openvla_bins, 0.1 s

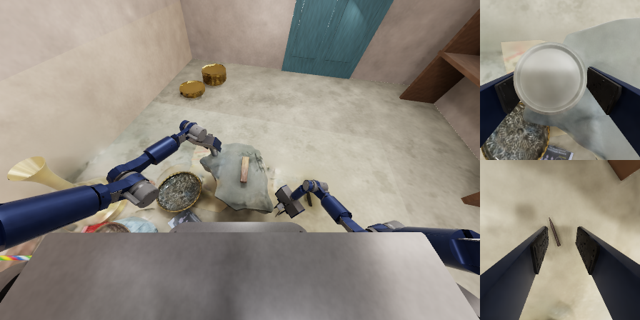R 230 299 930, -24 61 76, -47 -76 45, 36. L -154 -69 912, 21 21 96, 94 23 -25, 72. Base. Camera 973, 1 -59 -81

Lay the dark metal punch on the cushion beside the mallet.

129 133 132 129 124 130 107 128 128 128 128 128 128 212 128 128 128
